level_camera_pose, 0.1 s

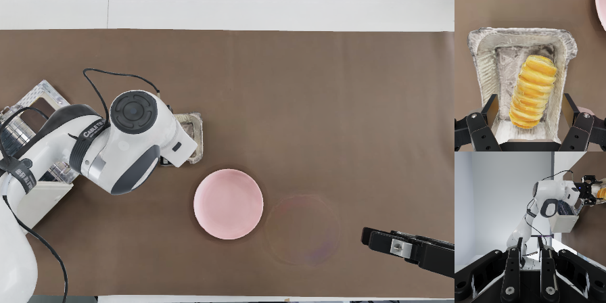R 181 369 -68, -97 11 23, 11 99 0, 26. L -153 770 119, -4 100 3, 5 3 -100, 78. Camera 874, 0 99 11, 100 0 0
R545592233403511523511599500026 L462693280496600503505503400078

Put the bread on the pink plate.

R545589233403509524508600498026 L461691280499600501495501400078
